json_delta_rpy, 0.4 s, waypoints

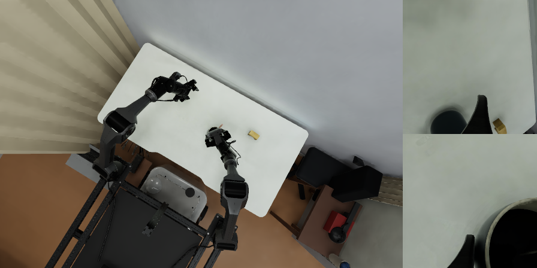R 413 -37 59, 39 52 -76, 80 -60 0, 88. L 524 170 191, 33 -36 -87, 82 -35 46, 59. Camera 277 -26 1189, 8 5 -100, 50 -87 0

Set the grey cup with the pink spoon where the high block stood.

{"right": {"position": {"x": -6.3, "y": 8.6, "z": 35.9}, "rotation": {"roll": -0.3, "pitch": 0.3, "yaw": 0.6}, "grip": 0.72}, "left": {"rotation": {"roll": -0.1, "pitch": 0.0, "yaw": 0.1}}}
